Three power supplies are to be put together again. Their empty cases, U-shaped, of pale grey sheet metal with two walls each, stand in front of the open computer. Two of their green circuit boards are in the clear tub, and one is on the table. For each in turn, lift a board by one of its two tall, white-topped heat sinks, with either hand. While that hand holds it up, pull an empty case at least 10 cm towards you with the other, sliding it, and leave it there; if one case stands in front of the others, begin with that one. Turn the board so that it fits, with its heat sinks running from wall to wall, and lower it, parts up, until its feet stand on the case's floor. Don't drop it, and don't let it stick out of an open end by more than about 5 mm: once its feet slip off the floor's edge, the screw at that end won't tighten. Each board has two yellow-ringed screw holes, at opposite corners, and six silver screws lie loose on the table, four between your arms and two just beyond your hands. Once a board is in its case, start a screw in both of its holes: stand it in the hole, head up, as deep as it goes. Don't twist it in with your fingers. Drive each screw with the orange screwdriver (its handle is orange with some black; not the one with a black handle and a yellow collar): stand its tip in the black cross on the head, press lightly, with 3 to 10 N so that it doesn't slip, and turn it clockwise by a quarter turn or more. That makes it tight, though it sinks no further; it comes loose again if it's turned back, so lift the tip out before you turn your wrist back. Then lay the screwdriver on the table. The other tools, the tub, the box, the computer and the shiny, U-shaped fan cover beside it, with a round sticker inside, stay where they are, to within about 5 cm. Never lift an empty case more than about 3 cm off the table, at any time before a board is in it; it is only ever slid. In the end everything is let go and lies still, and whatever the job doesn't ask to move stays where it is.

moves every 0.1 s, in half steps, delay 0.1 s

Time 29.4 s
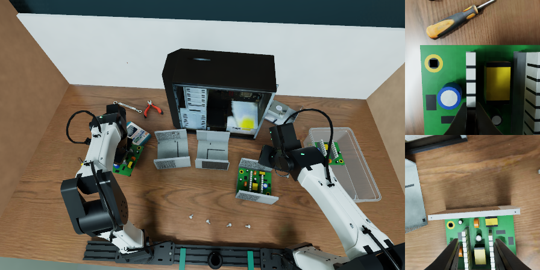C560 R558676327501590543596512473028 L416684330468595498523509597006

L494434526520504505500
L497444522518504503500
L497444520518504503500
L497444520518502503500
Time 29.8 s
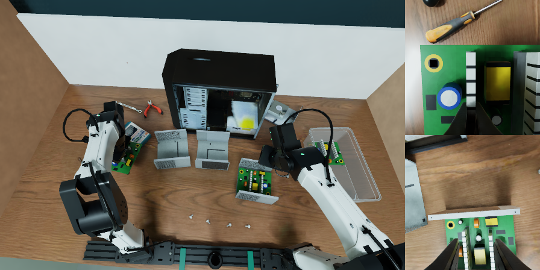C560 R558676327501590543596512473028 L416683331468595499523508597006

L497444520518502505500
L497450518516502505500
L499466510512502503500
L500484504
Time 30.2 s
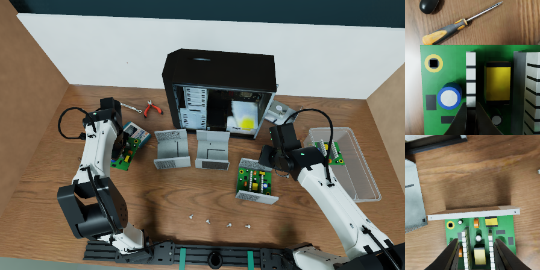C560 R558676327501590543596512473028 L416676333467594506524502597006

hold
hold
hold
R478506499496482498500
R454512499492464498500
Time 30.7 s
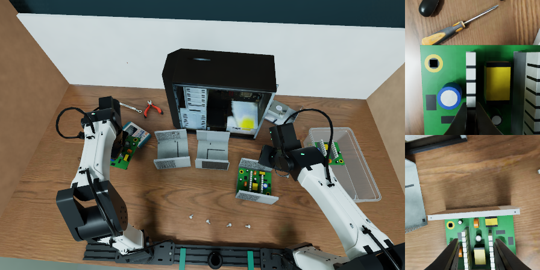C560 R558676327501590543596512473028 L416676333467594507524501597006

R422510505492438500500
R392502508492416502500
R365486518500398508500
R349478525507386512500
